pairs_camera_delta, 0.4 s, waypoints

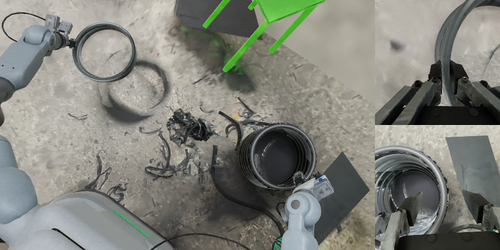R 428 203 1294, 35 -11 93, 57 81 -11, 65. L -473 -349 1536, 14 -18 97, 96 27 -9, 12. Camera 1563, 0 -14 -99

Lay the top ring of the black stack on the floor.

R: position x=+0 y=+0 z=+0 rotation rx=+0.1 ry=-0.2 rz=+0.1 grip=+1 | L: position x=-7 y=-4 z=+1 rotation rx=+0.0 ry=-0.2 rz=-0.8 grip=-12
